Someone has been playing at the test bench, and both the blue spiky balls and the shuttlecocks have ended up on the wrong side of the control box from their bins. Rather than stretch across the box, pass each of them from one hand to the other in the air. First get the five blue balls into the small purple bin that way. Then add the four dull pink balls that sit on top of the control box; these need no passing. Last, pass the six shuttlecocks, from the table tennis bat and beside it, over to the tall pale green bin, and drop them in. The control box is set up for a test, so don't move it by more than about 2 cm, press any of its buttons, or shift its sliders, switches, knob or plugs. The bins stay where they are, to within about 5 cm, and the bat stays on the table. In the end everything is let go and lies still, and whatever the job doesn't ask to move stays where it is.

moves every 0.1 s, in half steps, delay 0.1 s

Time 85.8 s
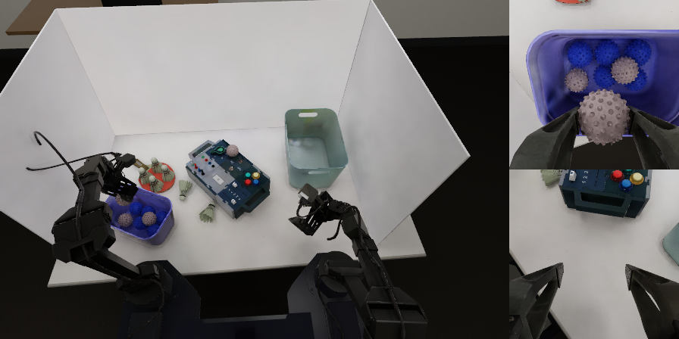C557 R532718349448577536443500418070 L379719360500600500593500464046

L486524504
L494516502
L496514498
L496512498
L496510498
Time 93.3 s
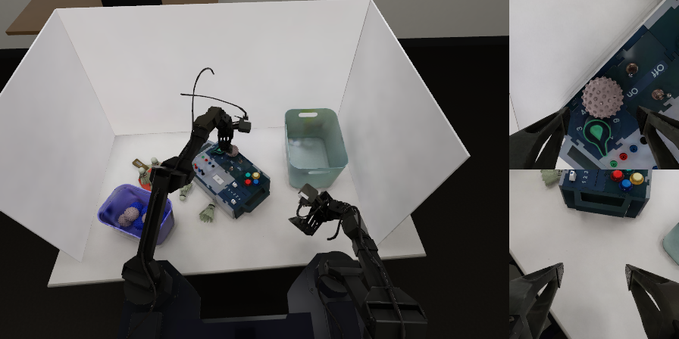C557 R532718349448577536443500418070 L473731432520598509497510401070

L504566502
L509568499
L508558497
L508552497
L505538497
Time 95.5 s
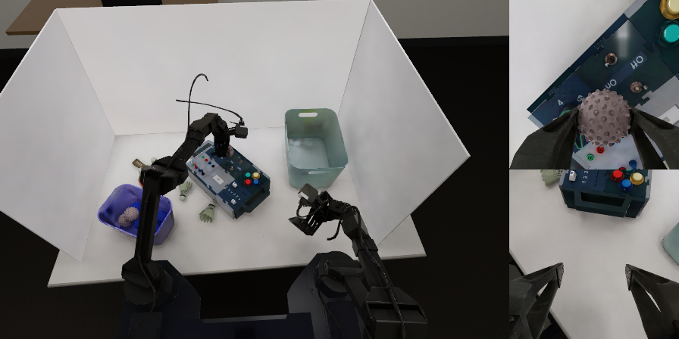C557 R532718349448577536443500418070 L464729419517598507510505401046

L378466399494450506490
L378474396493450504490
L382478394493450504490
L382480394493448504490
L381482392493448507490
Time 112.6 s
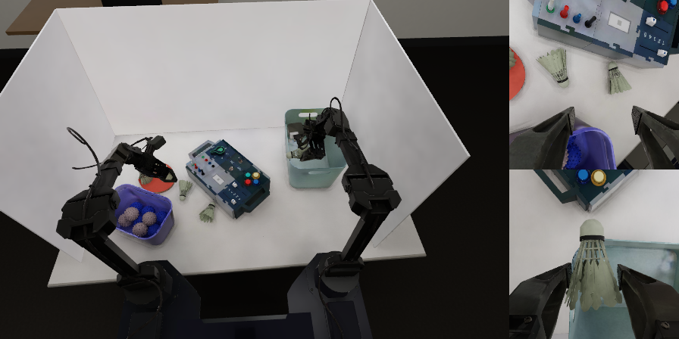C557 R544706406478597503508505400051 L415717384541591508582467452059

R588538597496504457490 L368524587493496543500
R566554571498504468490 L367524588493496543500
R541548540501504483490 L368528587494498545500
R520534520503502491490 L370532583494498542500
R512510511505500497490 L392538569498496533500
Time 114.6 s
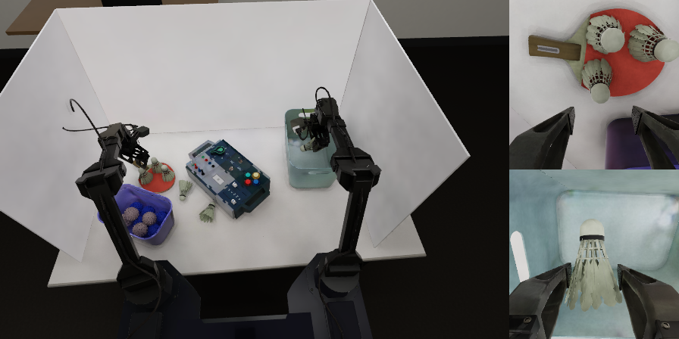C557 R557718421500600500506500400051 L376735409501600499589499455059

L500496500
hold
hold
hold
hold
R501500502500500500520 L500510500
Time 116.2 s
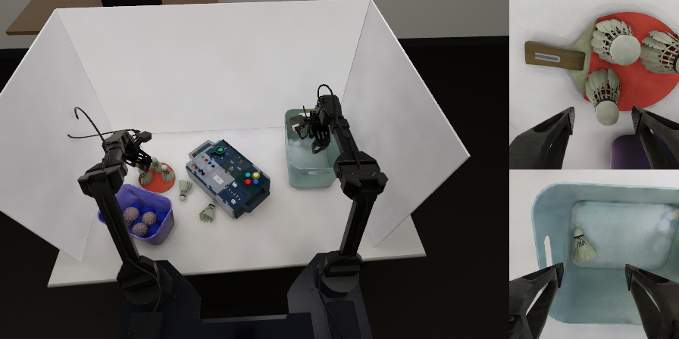C557 R549706409491600503507503400069 L376745410500600503590502456059

R397494374510492558500 L502522489
R395502370510494563500 L504526488494500499460
R399506373509496564500 L504524488493500497460
R402508373508496562500 L503520491494500499464
R402510373506496563500 L502516492496502498483
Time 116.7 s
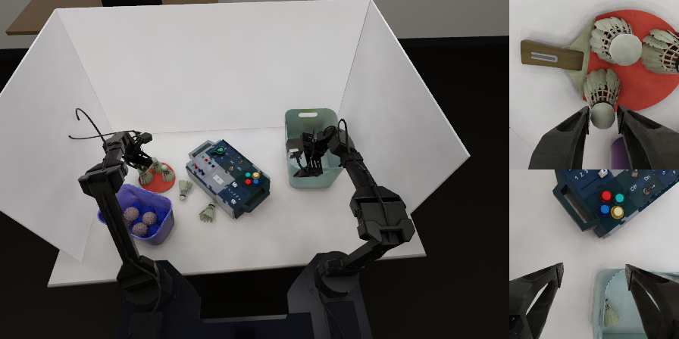C557 R527704380448585510512519402069 L376746410500600502590501456024

R398512375504496564500 L503516493497500499486
R398514378504496564500 L503516493497500499486
R400516396499496553500 L502516492496500498486
R409518414497498543500 L503514493
R431524447492500524500 L502502492
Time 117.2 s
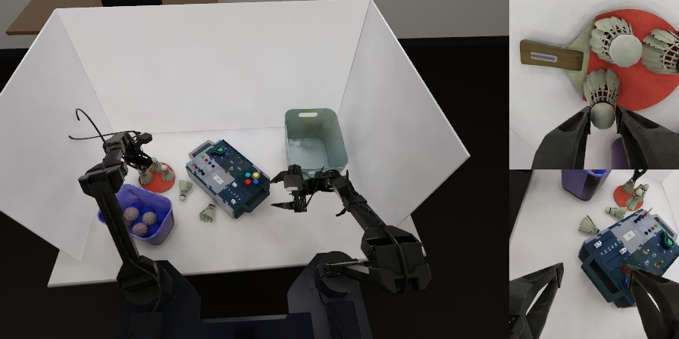C557 R506704355417554512507532405069 L376746410500600502590501456024

R452526474491502511500 L503490493
R473522492491502504500 L516462487
R487520494489500502500 L528430484
R494518499489500502500 L564414470504502488490
R495518496490500499500 L600412455509504477490
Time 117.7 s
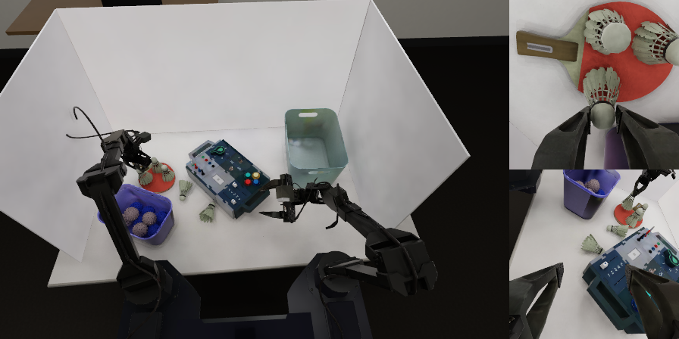C557 R500705352414550513505533406069 L379739405503600499590497457024

R498518497490500499500 L629430441511504469490
R498518497490500499500 L639444434512504463490
R498512497493500500500 L642456432512504461490
R499506498 L643462430513504458490
R499504498 L643468430511504459490
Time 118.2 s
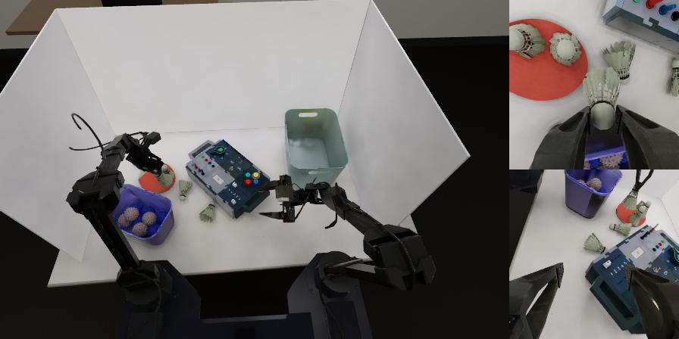C557 R500707352414550512505530405069 L407727391530595507586477455024

L643470430511504459490
L644470428511504459490
L643472427511504459490
L641472426510504457490
L639474425508502458490
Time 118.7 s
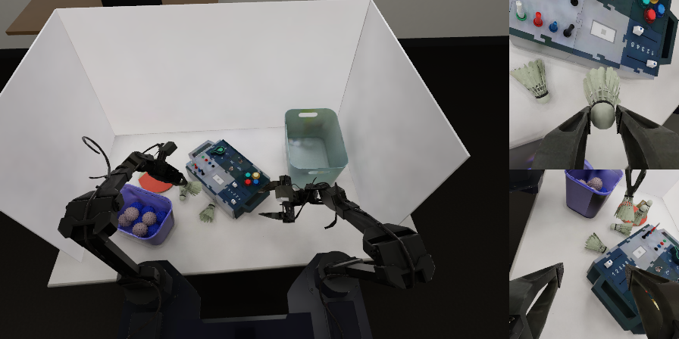C557 R500707352414551511505529404069 L437719376557581515575456450024

L639474425508502458490
L641476423508502458490
L638476426508502458490
L635476425507502460490
L616480433503502469490
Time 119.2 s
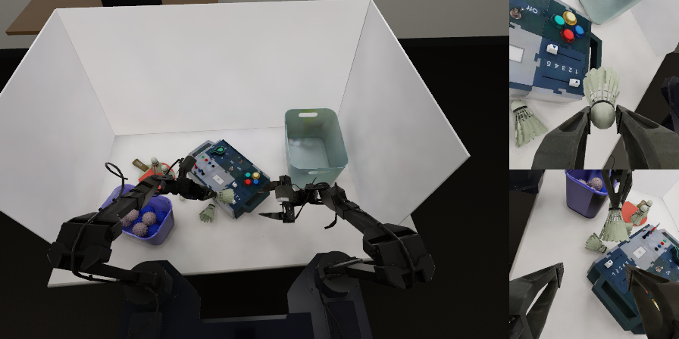C557 R500707352414550511505529404069 L467712360579558520558440445024

L602486440500502478490
L571494458498502489490
L548500468
L522506483
L511506491
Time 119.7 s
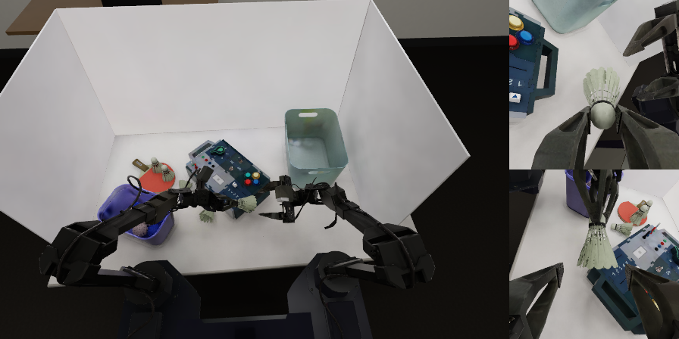C557 R500707352414550511505529404069 L482709352584550521552436443024

L506508494
L504510492
L503510493
L503510493
L503510493
L504506495
L502504496
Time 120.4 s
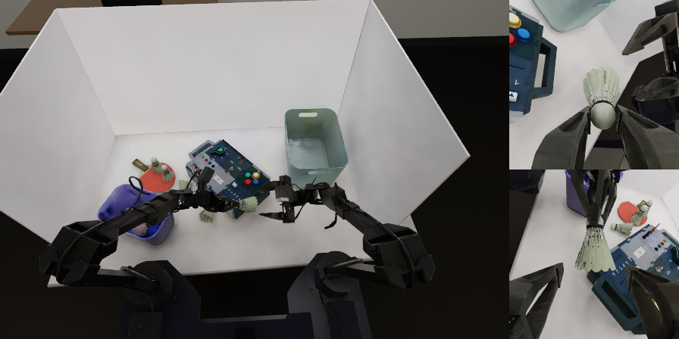C557 R500707352414550511505529404069 L482710352584550520552435444024

hold
hold
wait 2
R492504503
R486510504498502501500
R467524505
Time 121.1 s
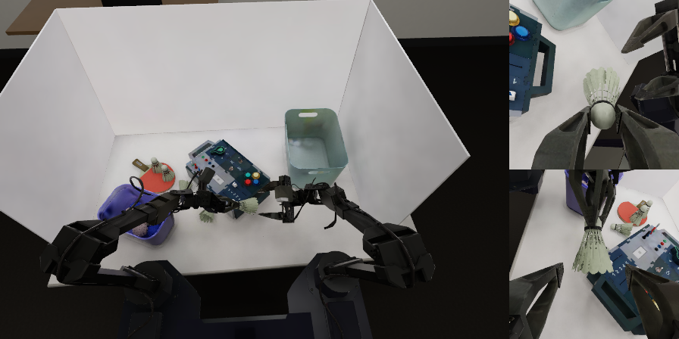C557 R499708352414550511505529404069 L483710351584550519552435444024

R452536508497506502500
R447536506
R449532507
R464522507
R473512510
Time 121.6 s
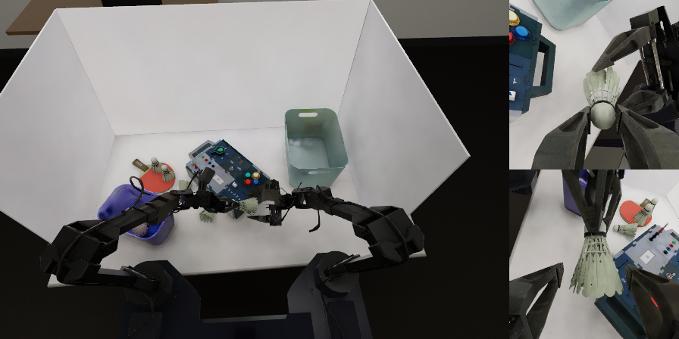C557 R489716352414550511503526404069 L483710351584550519552435444024

R483502511
R491496508
R496494508
R497492507
R496494508503500501460
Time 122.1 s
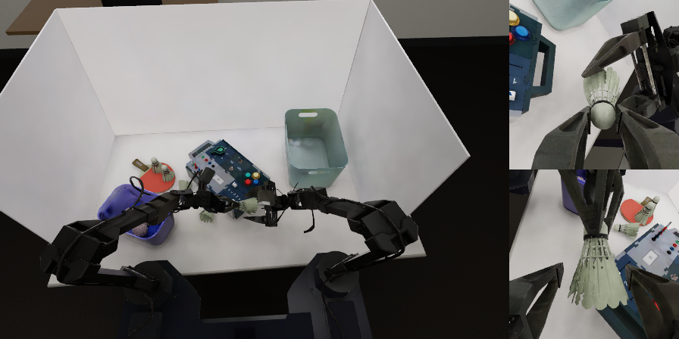C557 R488717353414550512502526403069 L483710351584550519552435444024

R493496507503498501460
R495498503502498499472
R497496502500498500476
R496496501501498502476 L500498500502500499527
R496496501501500502476 L497498499502500499527
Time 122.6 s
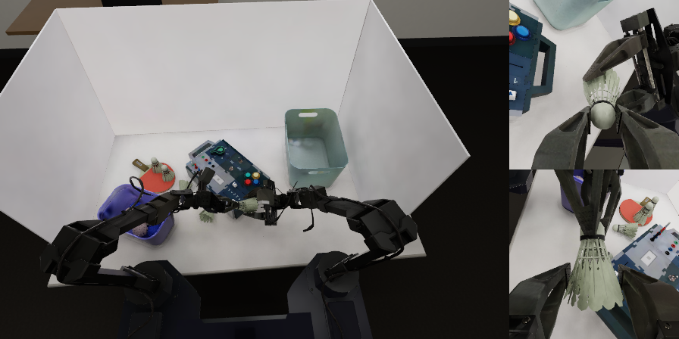C557 R487717354415551512502527404053 L482710351584550520552435444031

R497496499 L497498499500500500519
R498496501
hold
hold
R512492499 L490494499
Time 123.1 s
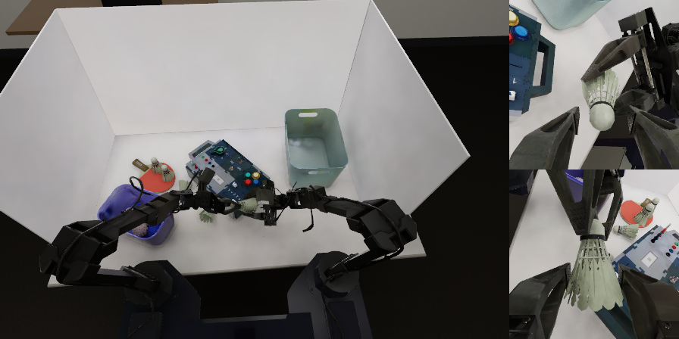C557 R487717353414550512502527404053 L482710351584550519551435444049

R521486498 L480488499
R550474503 L451480499
R575468508499502498490 L429472501
R600470539495502484490 L401482527495492511511
R612476565494502473490 L384496550489488519511
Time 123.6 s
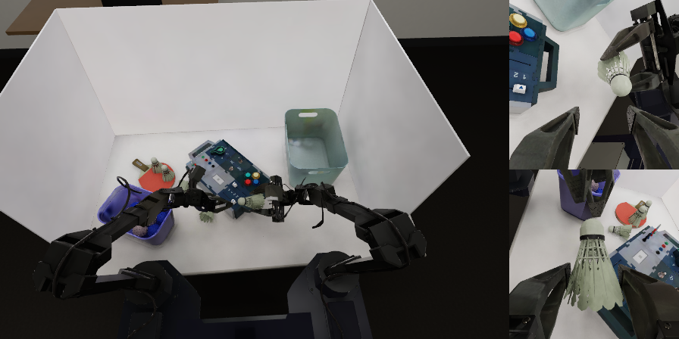C557 R497710356415551512503526403053 L471706351584551519553435445054

R611480595493504461490 L379510578484480530506
R606484610494504454490 L380516591481476537500
R597490618492504452490 L386526599480476542500
R596494623492504452490 L388530606478476543500
R597494628492504452490 L388532610479474545500
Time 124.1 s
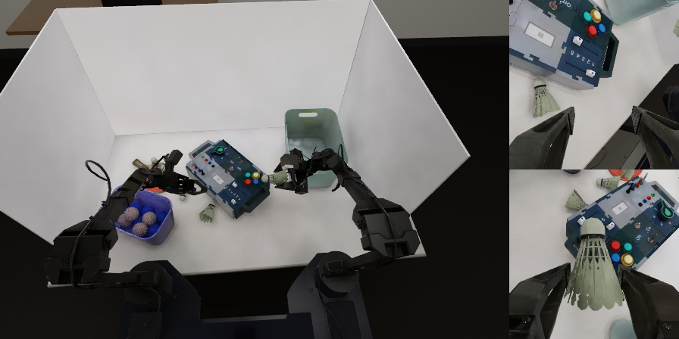C557 R518706380436576510507518402053 L446711369563575520576444468059

R597492628492506452490 L386530611479474545500
R598490630494506451490 L386530611480474547500
R598490630494506451490 L386528611479474545500
R598494630492506452490 L386528611481476544500
R598494630492506452490 L384528611482476545500
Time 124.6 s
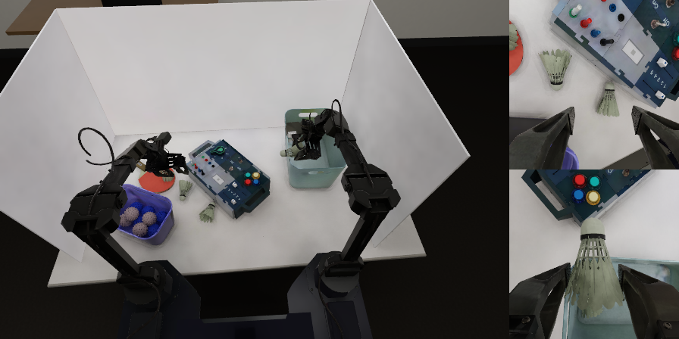C557 R538706408467594505509508401053 L423720391531594512595469494059

R597506625492506452490 L386534607482476545500
R595516622494508451490 L389536604482476545500
R576538593496506462490 L409540587487480535500
R557552565500504474490 L425540571492486524500
R534542537503504486490 L452530546500492514500
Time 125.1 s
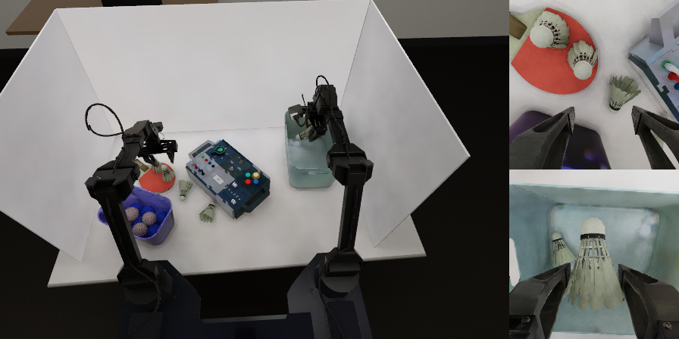C557 R554714431497600498507499400053 L403732409503600498599497511059

R519528518504504492490 L471520529506496508500
R511504509505502497490 L484500520508496504500
R511496505 L488488518508496504500
R509494499 L490484514507498503500
R510490501 L491480515508498502500
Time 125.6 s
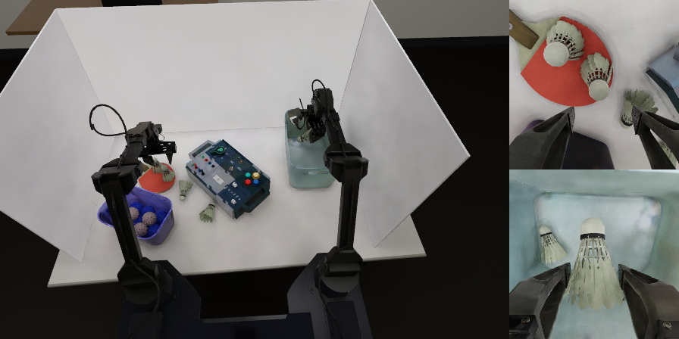C557 R555719433500600499506499400053 L401737411501600496599500512059

R510490501 L491480515508498502500
R509492499 L491480515508498502500
R507490500 L492482513506498501500
R507490500 L494484509
R503488501 L498488504
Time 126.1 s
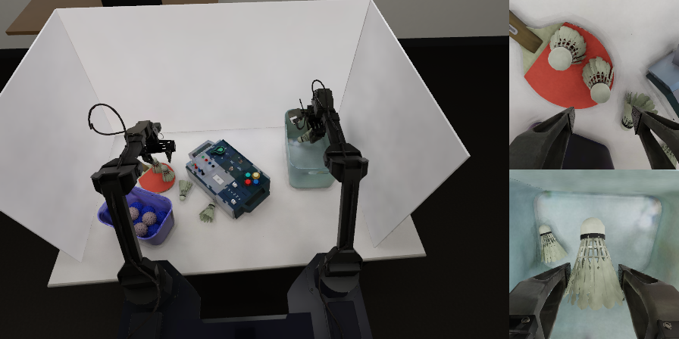C557 R556719433500600499506499400053 L400736412500600499599500513059

R503490501 L499490503
R500490500 L498492501
R500494500 L500494500
R500496500
hold
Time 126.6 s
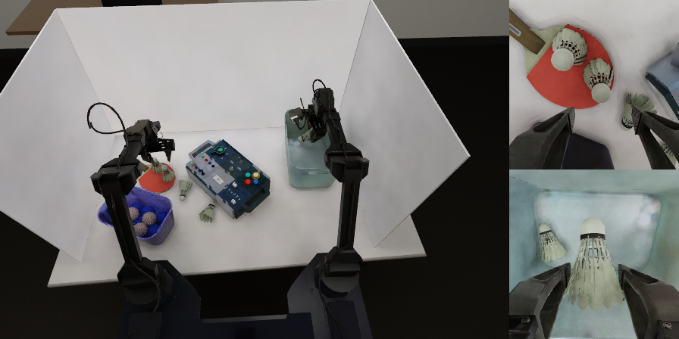C557 R556718433500600500506500400053 L400735413500600499599500513059

hold
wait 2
R500498500500500500518 L500508500
R500500500500500500518 L500516500
R500500500500500500515 L500538500
L501560497
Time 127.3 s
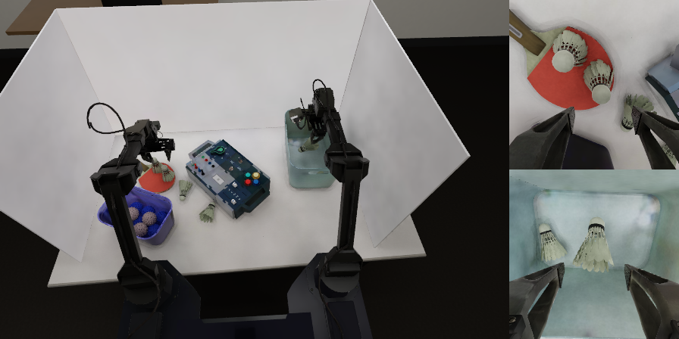C557 R556718433500600500506500400069 L400735414500600502599500513059

R500488500 L502572492
R500476500 L501574487
R487452484 L501562487
R479432468 L500554486
R451438429506498513500 L500540486
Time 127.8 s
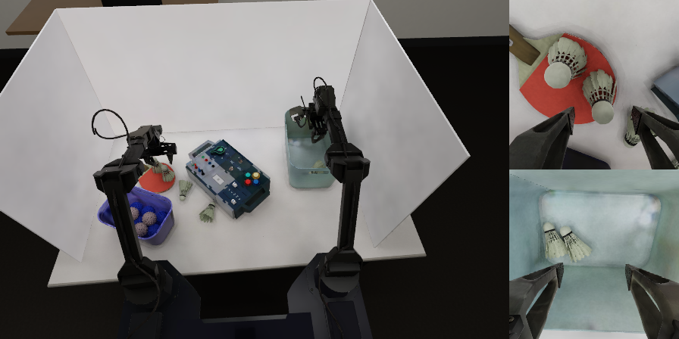C557 R556711431500600500505500400069 L399744415500600503599500513059

R425460394506494527500 L502532484
R409480378509494542500 L502528484
R407494370509492549500 L502528484
R407506367508492552500 L503528486494500499460
R407512367508492555500 L504530485494500499460
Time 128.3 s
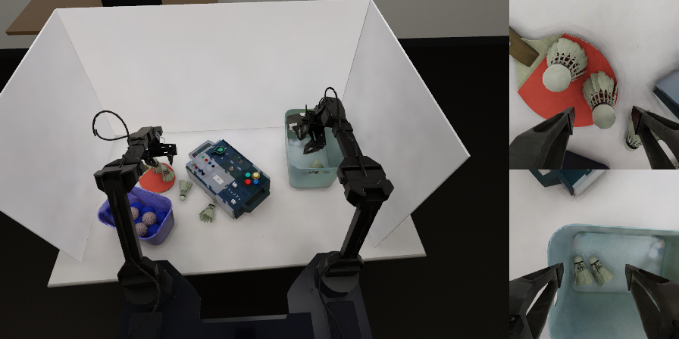C557 R539703404471596507510510401069 L399745414500600502599500513046

R410514368506494556500 L502522489496500501464
R413514368506496556500 L501512494497500499483
R416514369503496555500 L501512494497500499487
R414514370503496555500 L501512494497500499487
R411518372501496557500 L501512494497500499487
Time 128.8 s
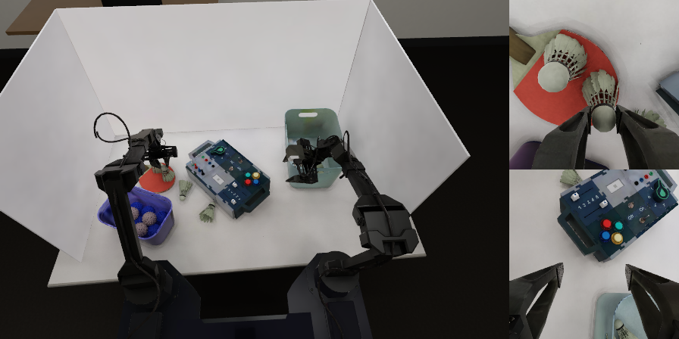C557 R520703375435575512510524404069 L399747414500600501599500514024

R407518374500496555500 L501510494
R412524393498496544500 L501498494
R419526410493498533500 L501486494
R438530445491500518500 L510456486
R454532470489500509500 L520428480499502498490
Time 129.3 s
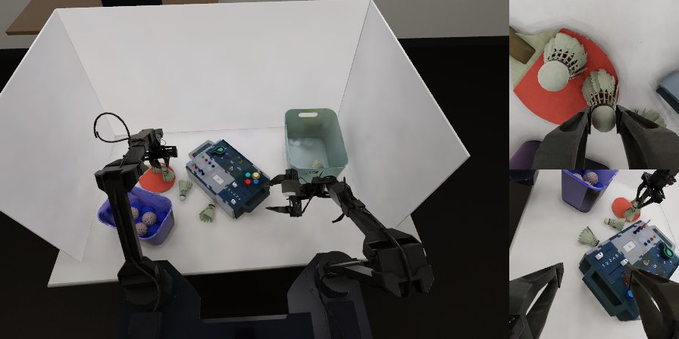C557 R503704353415551513505533406069 L400746412500600499599500514024

R475528488491502504500 L557404462507504486490
R488526493488500501500 L588400444514508474490
R495522496487500499500 L616412428516512463490
R495522496488500501500 L627424423518512459490
R495520496488500501500 L630438417519512456490
